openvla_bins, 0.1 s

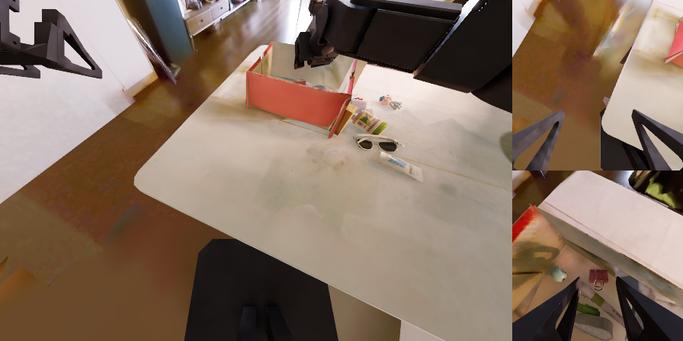R 152 -335 480, -11 -12 99, 98 -16 9, 52. L -309 -160 242, -1 -1 100, 100 0 1, 99. Base. Camera 328, 1 -50 -87

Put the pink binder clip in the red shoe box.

128 121 115 127 128 128 135 128 128 128 128 128 128 252 128 128 128
